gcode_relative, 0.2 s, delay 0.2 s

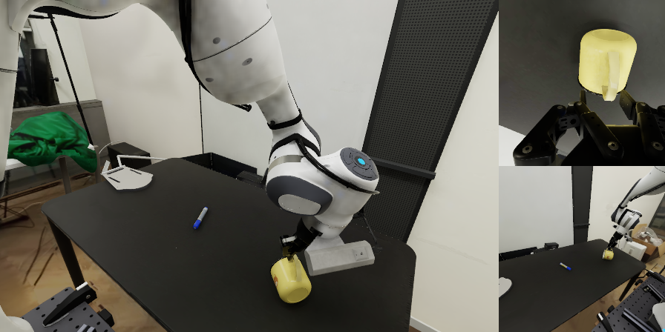R 517 -172 129, 23 28 -93, -74 68 2, 51. Camera 38 -313 603, 77 48 -43, 54 -84 3

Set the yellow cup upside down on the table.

G91 G1 X-0.3 Y0.1 Z-5.6 A1.2 B-1.6 C0.0 S44.3
